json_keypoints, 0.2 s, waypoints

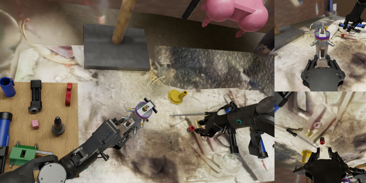R 344 -244 67, 16 21 -96, -78 62 1, 29. L 355 20 62, 56 -79 -25, -82 -57 -1, 32. Camera 154 193 707, 43 -30 -85, -11 -95 28
{"right": {"points": [324.6, -269.4, 182.7, 363.0, -259.4, 66.9, 325.0, -229.0, 67.1]}, "left": {"points": [287.9, 114.8, 91.8, 333.7, 5.0, 61.6, 375.9, 34.7, 62.0]}}

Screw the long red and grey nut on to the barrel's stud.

{"right": {"points": [324.7, -269.2, 182.8, 363.3, -259.4, 66.9, 324.7, -228.5, 67.2]}, "left": {"points": [293.6, 105.6, 89.1, 339.5, -4.2, 58.9, 381.7, 25.6, 59.2]}}
